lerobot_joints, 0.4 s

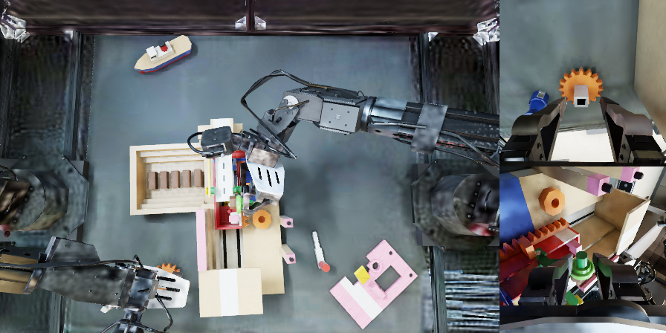R joints -21 19 7 56 67 -40, 1 4 152, -68 36 -64, -70 -7 71, 25. L joints -22 3 35 -19 49 87, -168 180 65, -26 2 -97, -14 -99 2, 43. Camera 0 1 699, 12 0 -99, 1 -100 0
{"right_j1.pos": -20.7, "right_j2.pos": 18.8, "right_j3.pos": 6.8, "right_j4.pos": 55.5, "right_j5.pos": 67.4, "right_j6.pos": -39.6, "right_grip.pos": 41, "left_j1.pos": -21.6, "left_j2.pos": 2.7, "left_j3.pos": 34.5, "left_j4.pos": -18.8, "left_j5.pos": 49.2, "left_j6.pos": 87.4, "left_grip.pos": 70}

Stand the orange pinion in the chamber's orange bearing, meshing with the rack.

{"right_j1.pos": -20.7, "right_j2.pos": 18.8, "right_j3.pos": 6.8, "right_j4.pos": 55.5, "right_j5.pos": 67.4, "right_j6.pos": -39.6, "right_grip.pos": 43, "left_j1.pos": -22.1, "left_j2.pos": 4.1, "left_j3.pos": 35.3, "left_j4.pos": -19.3, "left_j5.pos": 47.6, "left_j6.pos": 87.9, "left_grip.pos": 69}
